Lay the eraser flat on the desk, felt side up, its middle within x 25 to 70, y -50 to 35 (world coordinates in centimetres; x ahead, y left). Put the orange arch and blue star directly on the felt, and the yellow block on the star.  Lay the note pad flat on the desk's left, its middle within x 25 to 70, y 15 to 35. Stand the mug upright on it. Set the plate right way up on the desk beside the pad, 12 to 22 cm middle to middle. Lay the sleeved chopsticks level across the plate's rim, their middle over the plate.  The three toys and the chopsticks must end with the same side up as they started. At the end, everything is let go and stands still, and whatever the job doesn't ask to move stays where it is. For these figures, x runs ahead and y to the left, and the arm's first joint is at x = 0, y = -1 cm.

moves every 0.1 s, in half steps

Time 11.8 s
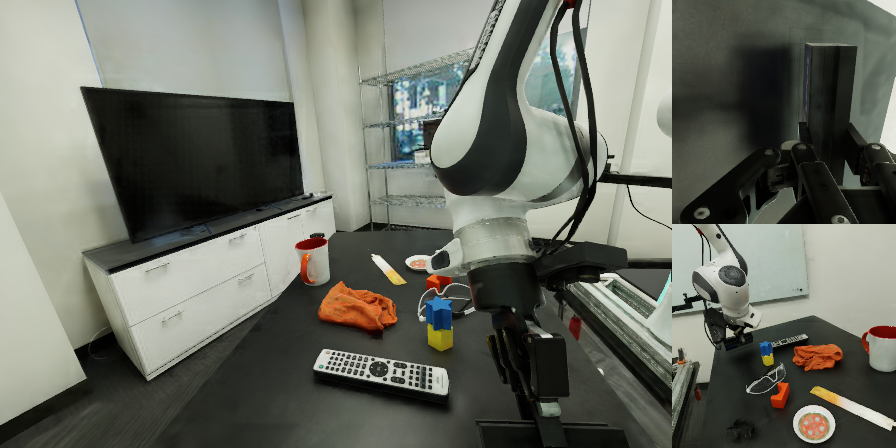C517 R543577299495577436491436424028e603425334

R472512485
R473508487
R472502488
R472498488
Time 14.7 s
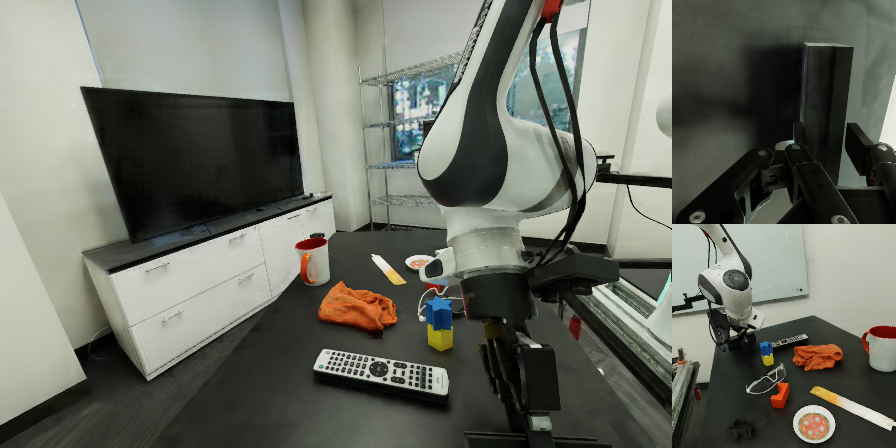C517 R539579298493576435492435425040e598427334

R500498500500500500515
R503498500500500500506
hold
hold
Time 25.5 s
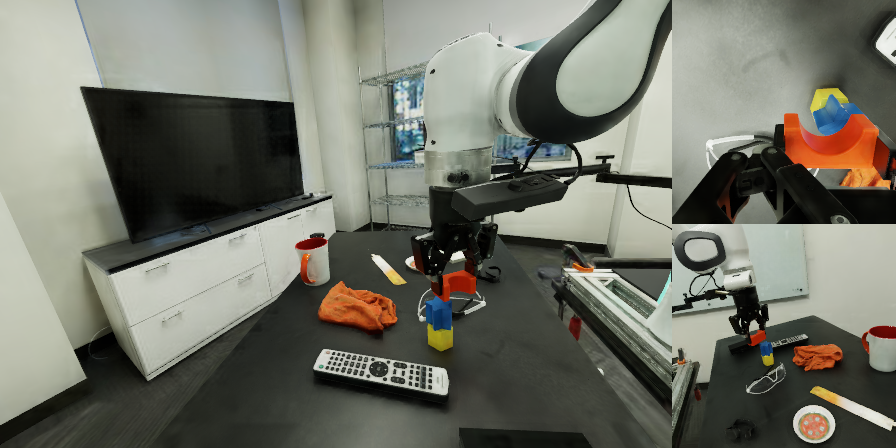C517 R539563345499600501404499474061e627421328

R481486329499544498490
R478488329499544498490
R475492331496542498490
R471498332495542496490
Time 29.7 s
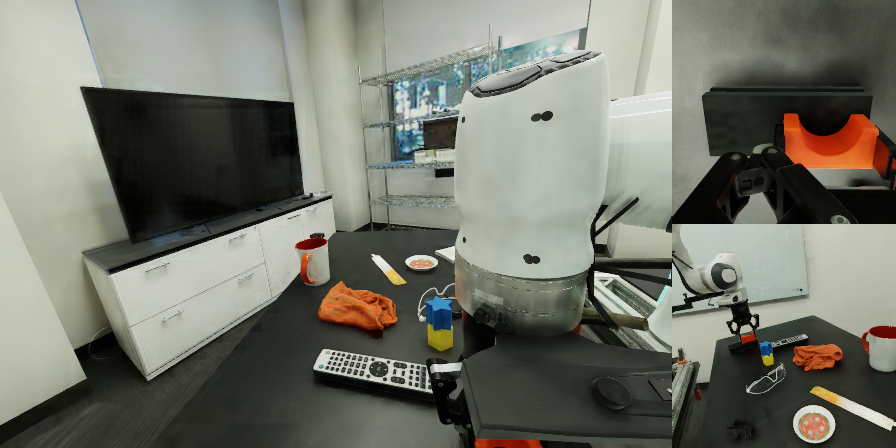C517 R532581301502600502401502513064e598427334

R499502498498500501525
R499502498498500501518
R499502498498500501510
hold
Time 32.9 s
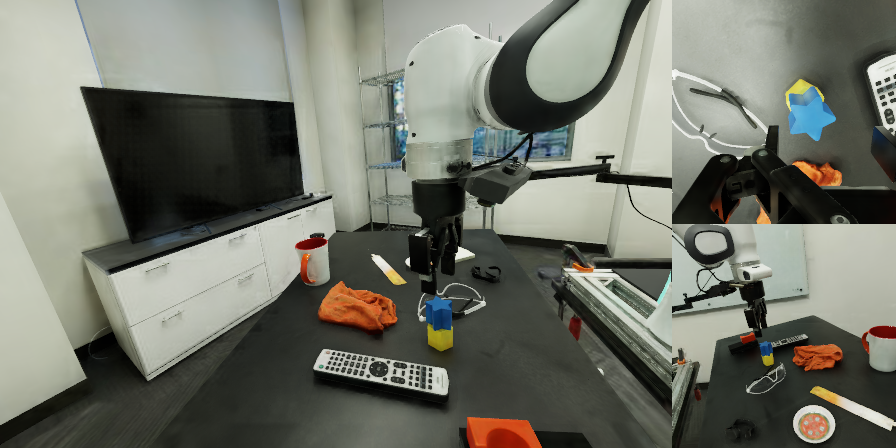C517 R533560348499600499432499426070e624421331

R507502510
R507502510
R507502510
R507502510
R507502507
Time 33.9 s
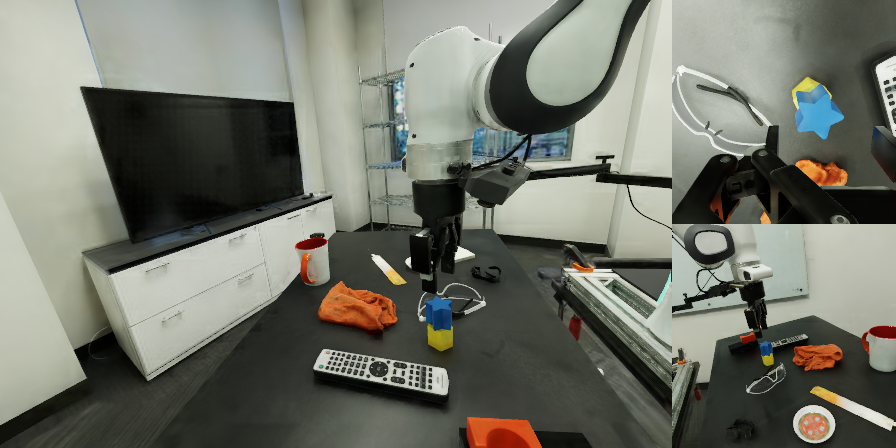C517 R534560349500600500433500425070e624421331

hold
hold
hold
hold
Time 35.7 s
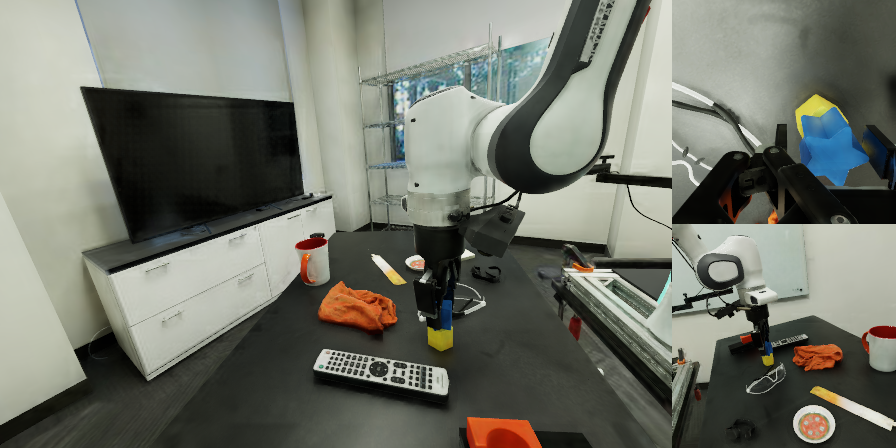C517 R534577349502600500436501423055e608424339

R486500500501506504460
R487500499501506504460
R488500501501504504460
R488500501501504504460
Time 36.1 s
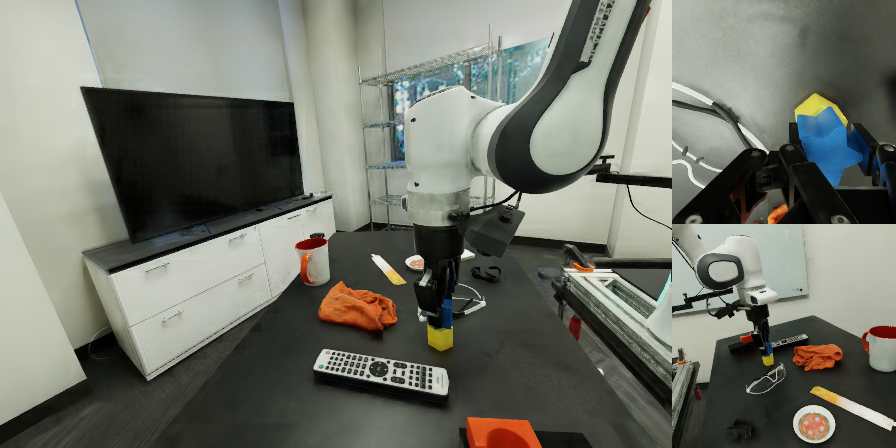C517 R534577349502600500435501424042e608424339

R488500501501504504460
R488500501
R490500500
R493502500
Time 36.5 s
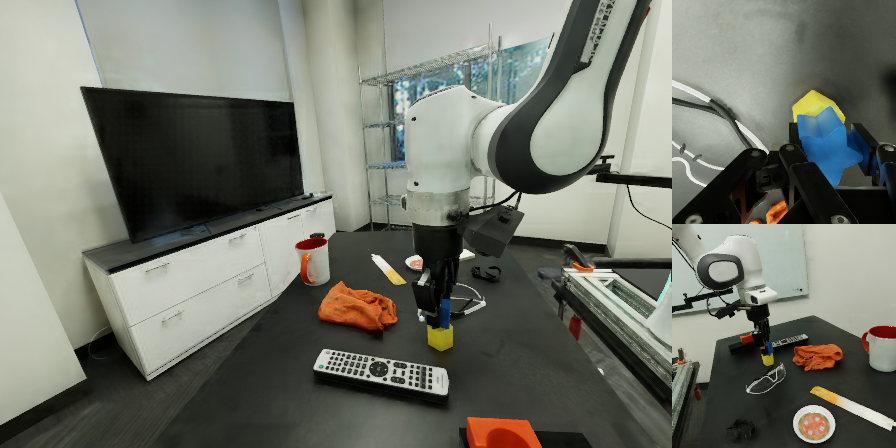C517 R533576349500600500435500424042e608424339

R494502499
R497478500
R497454500
R502434482500496500490
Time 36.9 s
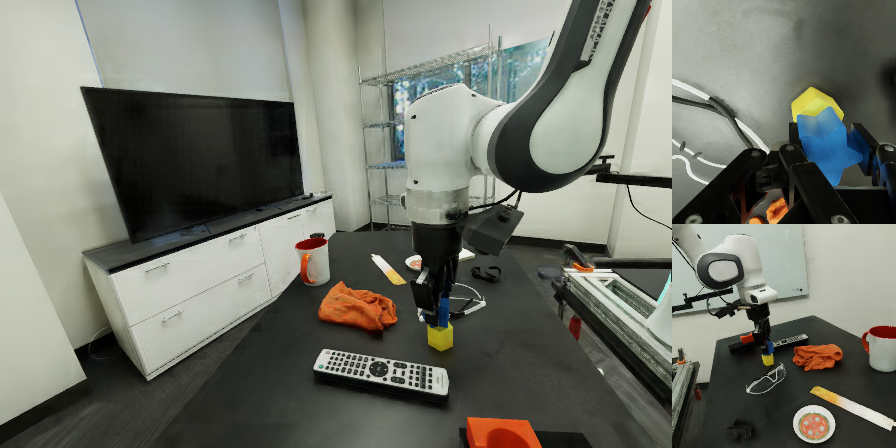C517 R533575349500600500435500424042e610423338

R509420461500490500490
R520424432500480500490
R529436413500474500490
R536452413500474500490
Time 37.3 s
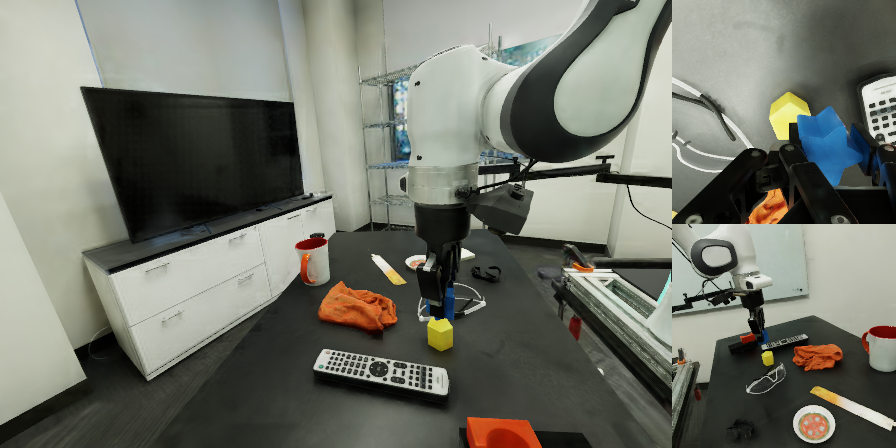C517 R533566341500600501442500419042e618422332

R542466411499472498490
R545476411499470498490
R541480417499472498490
R540484415497472500490
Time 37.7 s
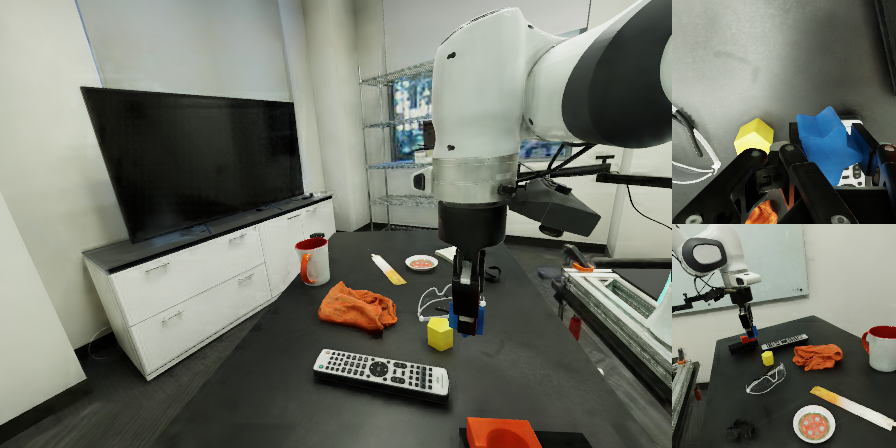C517 R537564328500600501454501411042e625421328

R539486410497470500490
R538488416497472500490
R539490413498470501490
R540494412498470501490
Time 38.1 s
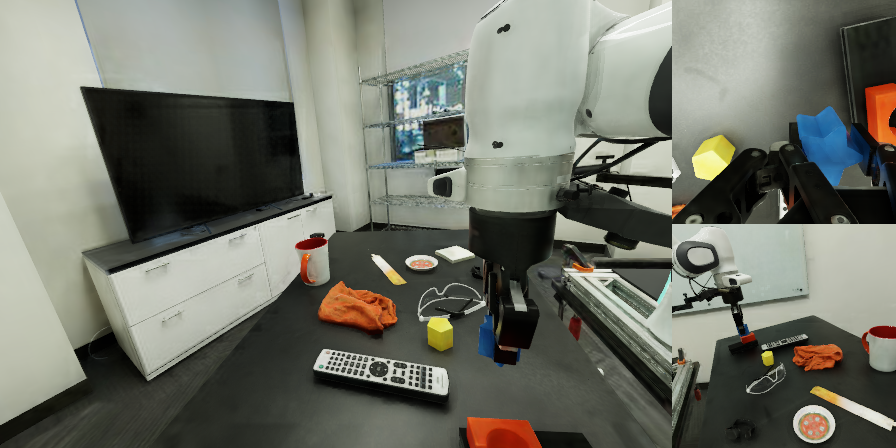C517 R541564315500600501467501405042e628421326

R537496417498472501490
R533502425498474501490
R528506436498478501490
R522510445497480500490
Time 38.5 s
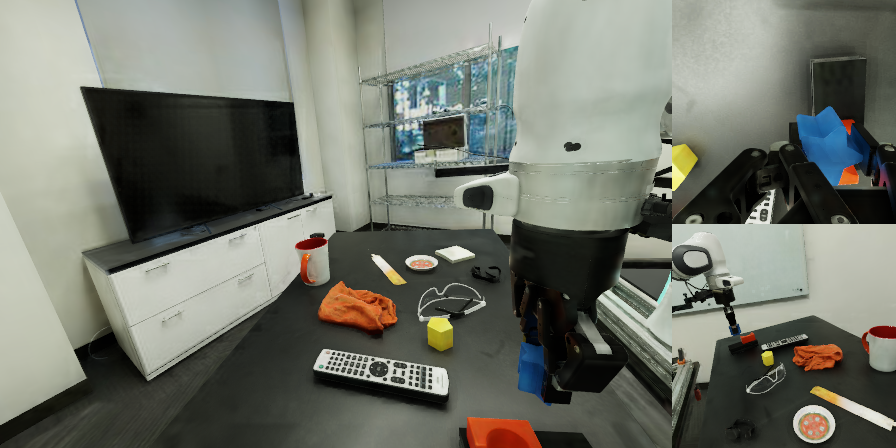C517 R545565304501600502480502402042e630421324

R518512453496484501490
R512512462496488501490
R509518471496492501490
R506520481496494501490
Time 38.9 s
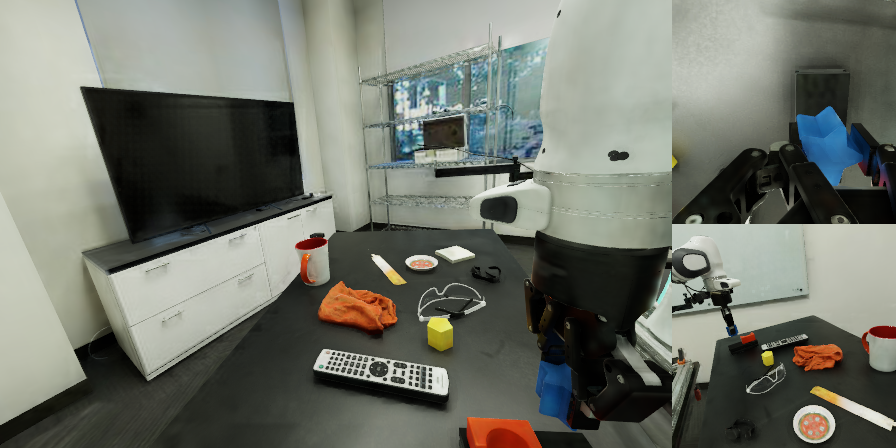C517 R547567300500600502485502401042e628421324

R506522484
R503522488
R505522489
R503522490
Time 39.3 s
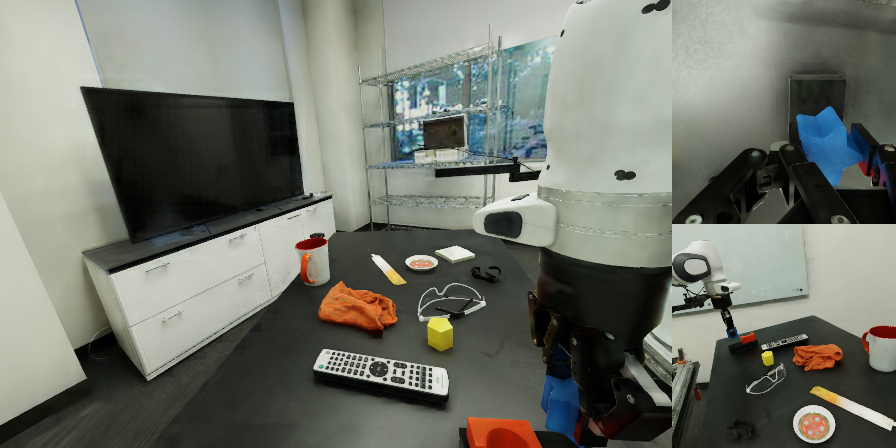C517 R548570298500600501487501401042e625421324

R501518494
R499512496
R500506497
hold
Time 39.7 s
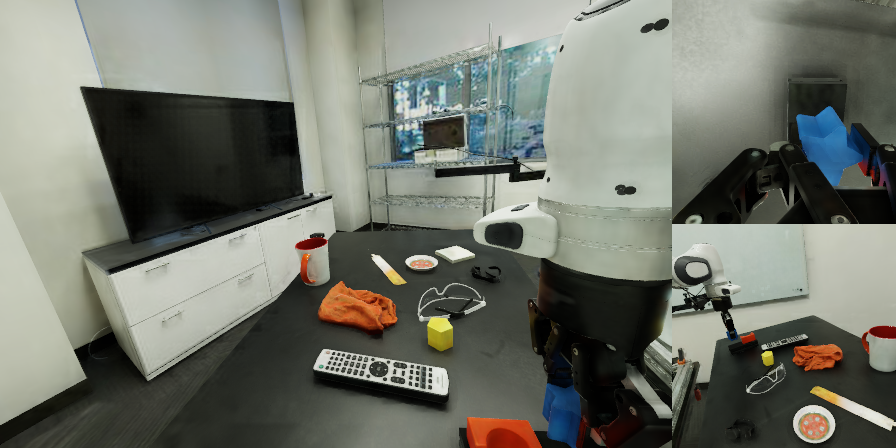C517 R548572298501600500488500401042e622422324

hold
hold
hold
hold
hold
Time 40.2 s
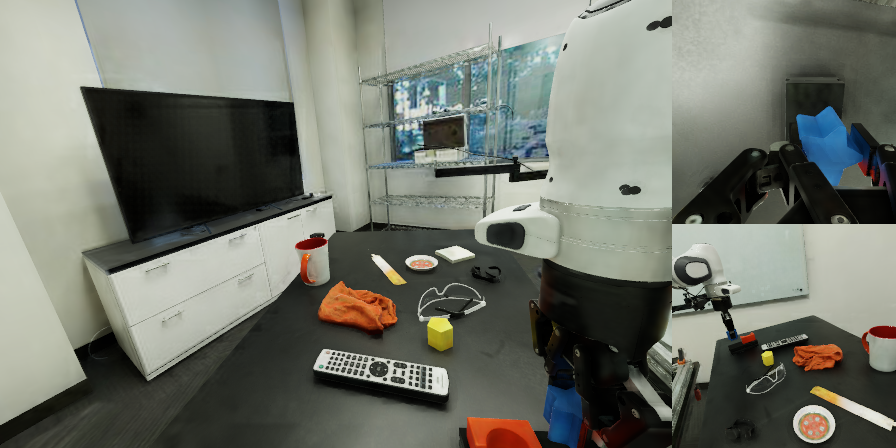C517 R548572298500600500487500401042e622422324

hold
hold
hold
R501510502500496497490
R502522499499494496490
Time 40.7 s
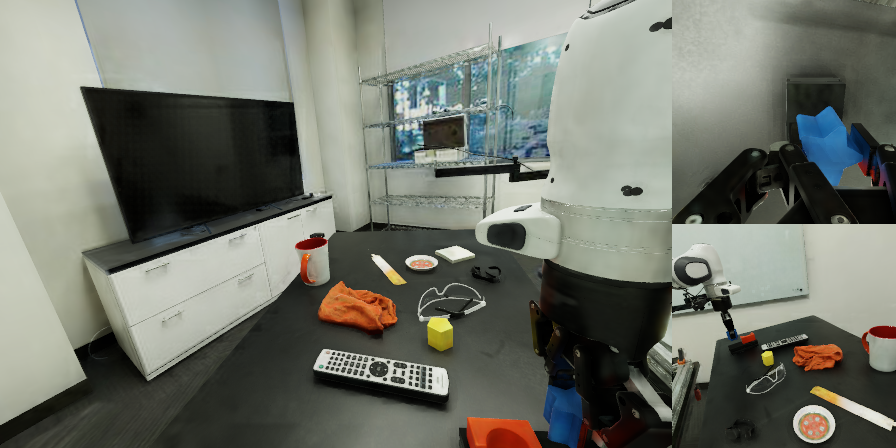C517 R548572298500600500488500401042e622422324

R502536499499496496490
R500546497
R501544494
R500538493
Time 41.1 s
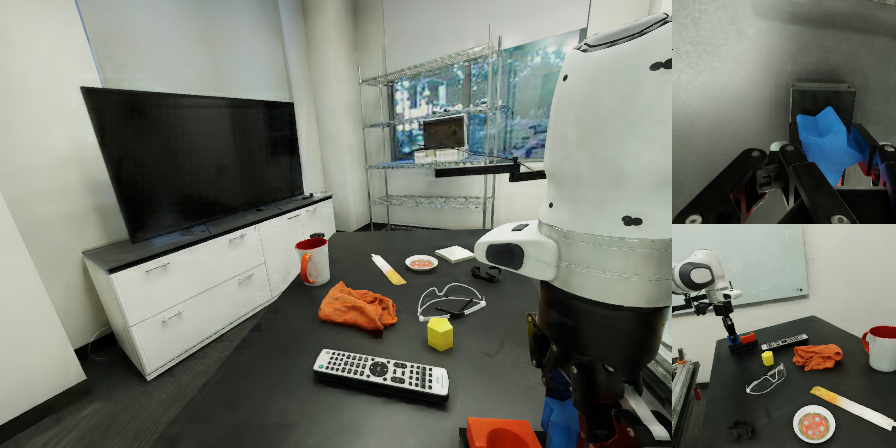C517 R548577299501600501489501401042e615422326

R500526493
R497516492
R494508495
R492504496
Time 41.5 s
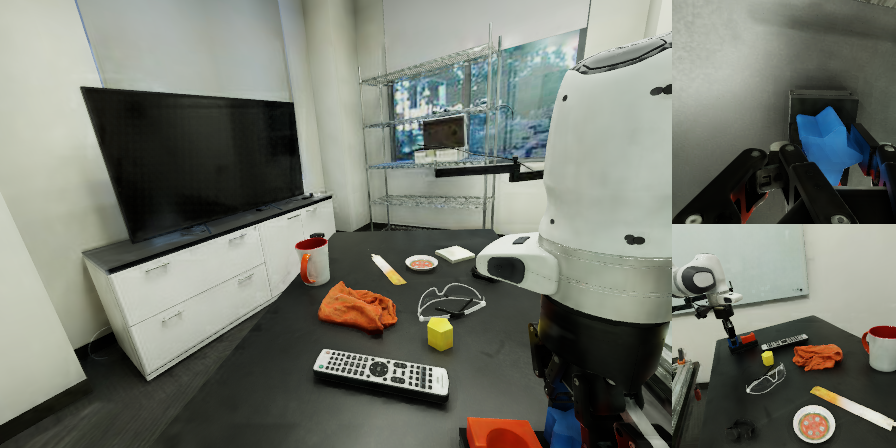C517 R549580298501600501489501401042e612423326

R492504496
R494504495
R494504495
R494504495
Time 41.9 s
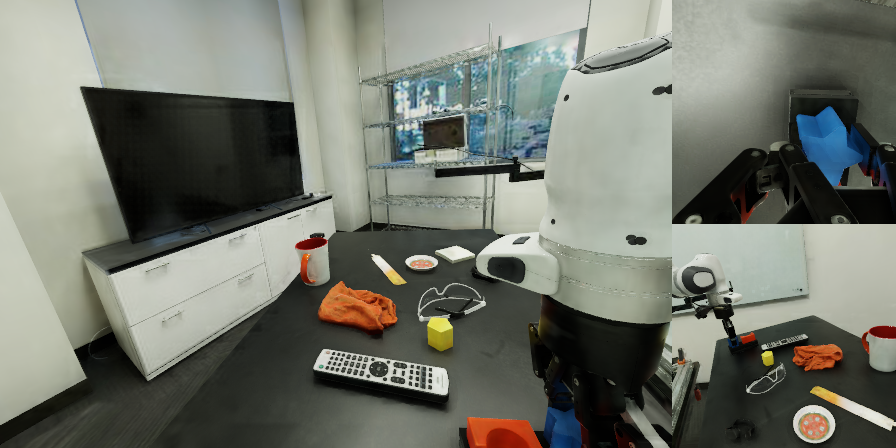C517 R549580298501600501489501401042e612423326

R494504495498498497528
R494504495498498497528
R494504495498498497528
R495502496499498498521
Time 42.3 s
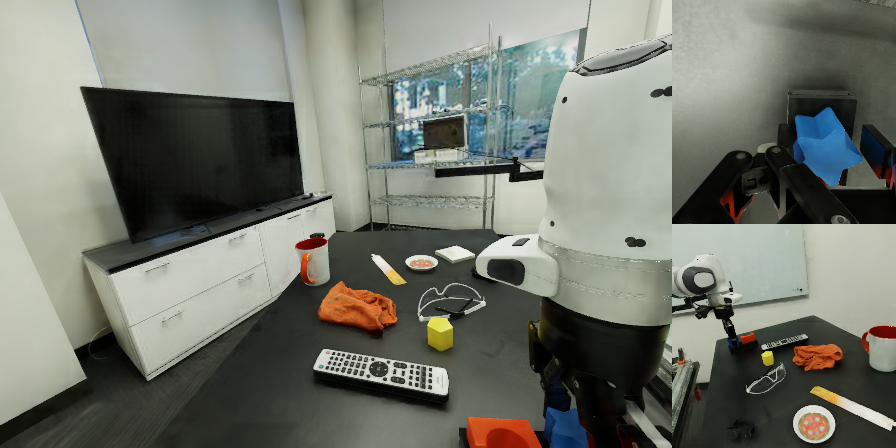C517 R549580298502600500489501401061e611423326

R493502497499498498513
R494500499
R496500501
R497500502
R497500502
R497500502
R497500502
R497500502
R497500502
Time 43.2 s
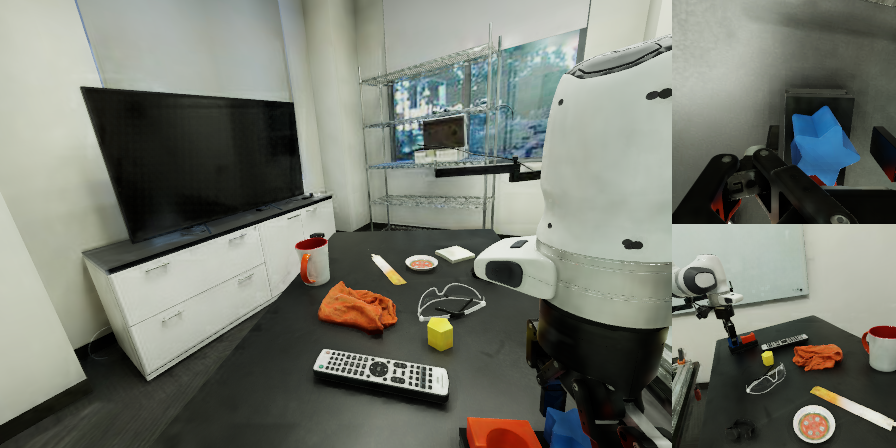C517 R548580297502600500489500401069e611423327

R497476502
R498454501
R501430504
R503408505503502500500
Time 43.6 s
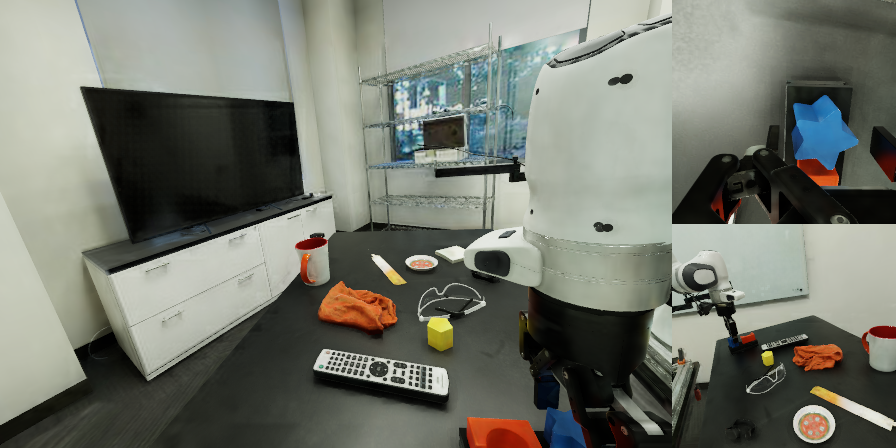C517 R547576298504600499489499401069e615423326

R502408523504510502500
R500414542504520502500
R492432582502536503500
R485448614502550503500
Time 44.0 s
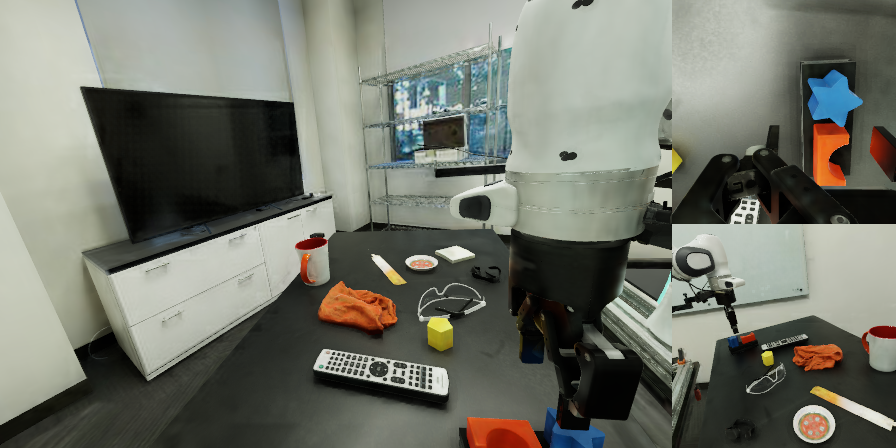C517 R544565305502600500479500402069e627421325

R481468639501562502500
R481482652501570502500
R481496652501572502500
R481504649503572500500
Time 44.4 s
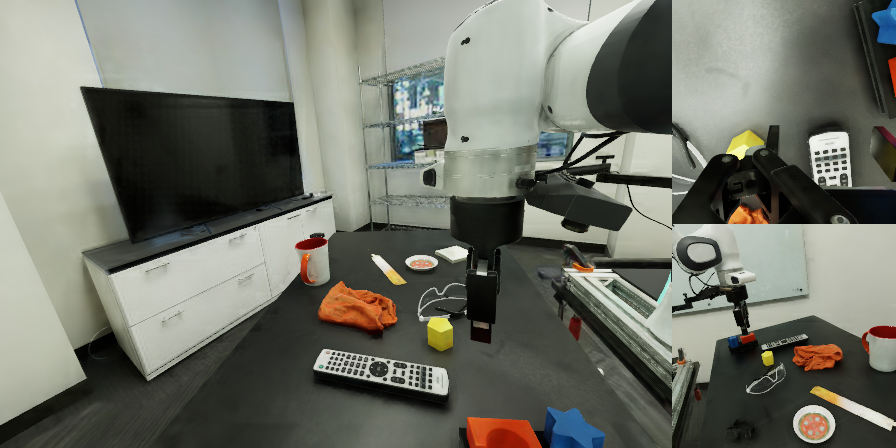C517 R539563328501600499448500414069e628421326

R478516634503566500500
R471526621501562502500
R471540587500548500500
R476552559497536500500
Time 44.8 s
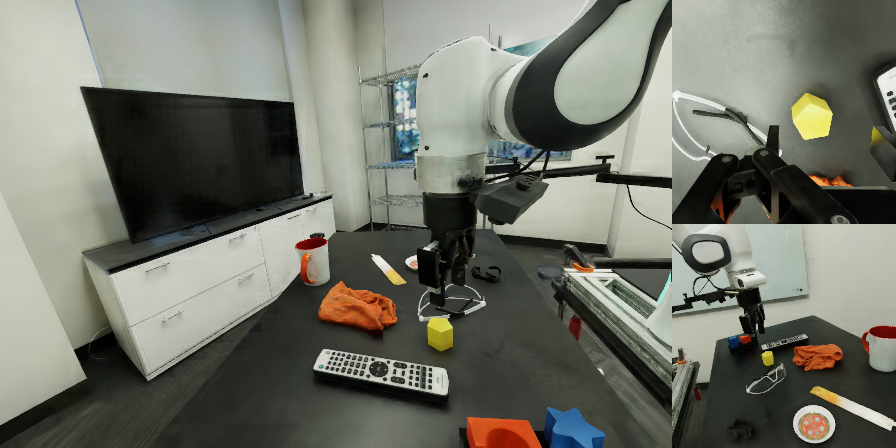C517 R536565347500600501426500432069e622421331

R481542526497524500500
R489528505497514500500
R492512496500508500500
R494502495
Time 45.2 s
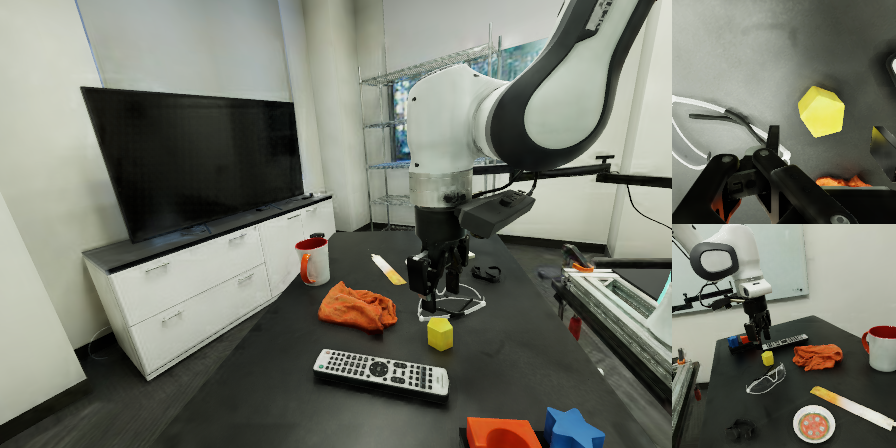C517 R535570350501600499423500437069e615422335

R495498496
R497498495
R497498495
R498498494
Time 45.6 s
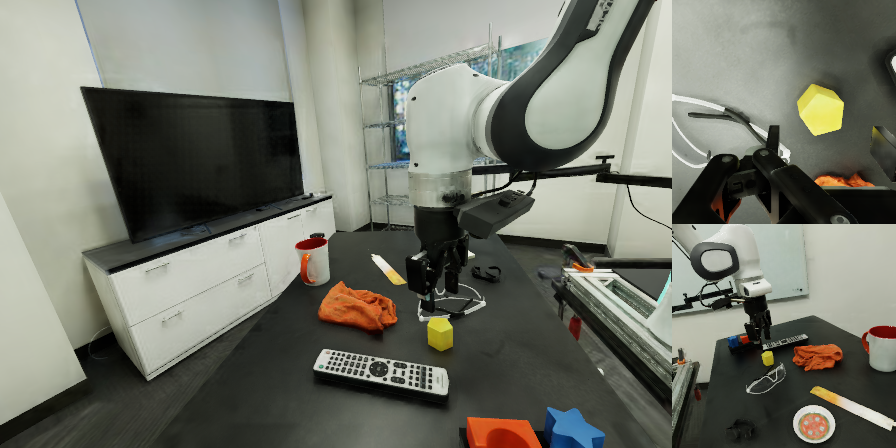C517 R534570350500600500422500437069e615422335

R498498494
R498498494
R498498494
R498498494
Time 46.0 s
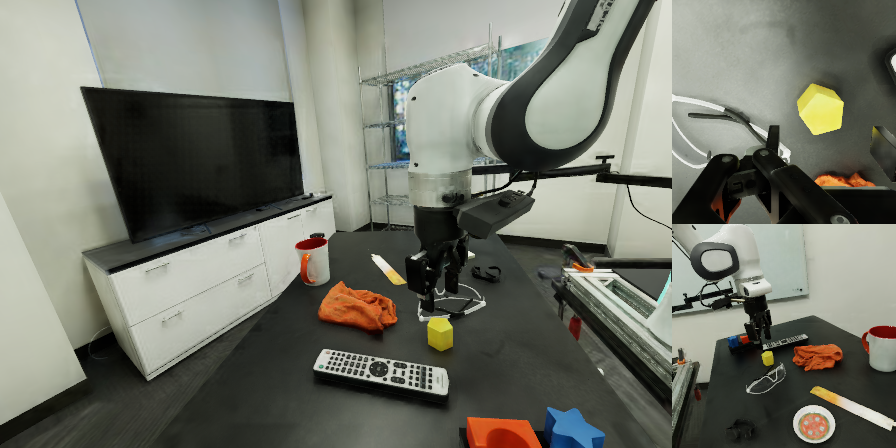C517 R534570350500600500422500438069e615422335

R498498494
R499498496
hold
hold
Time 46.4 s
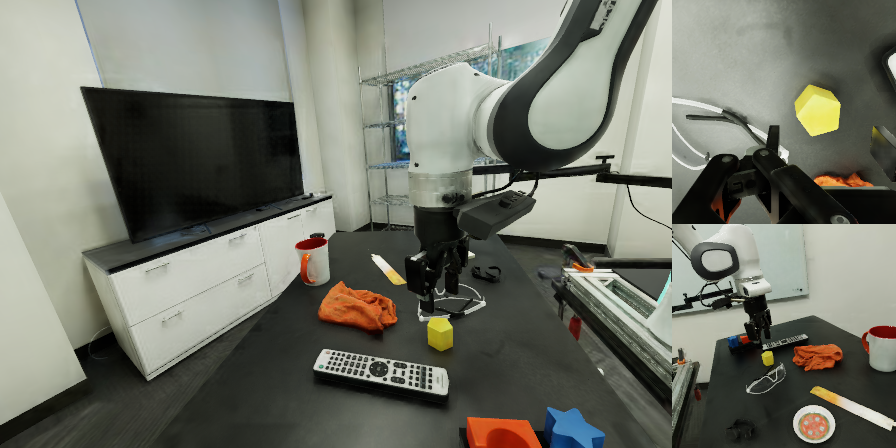C517 R534570349500600500421500438069e615422335

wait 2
R497518500
R496538501
R497558500
R499574498
